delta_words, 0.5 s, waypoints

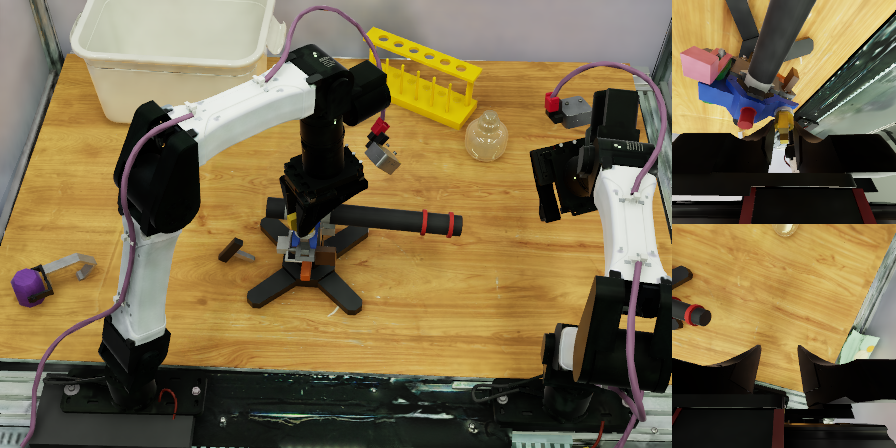R 332 1024 899, -14 78 61, 96 -4 28, 55. L -46 1023 869, 3 100 -7, 48 -7 -88, 27. Camera 1199, 0 77 64, 100 0 0

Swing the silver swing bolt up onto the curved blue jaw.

R right 15 down 15 near 1 tipnear 4 cw 7 tipleft 1 open 1 L right 0 tipaway 0 close 27
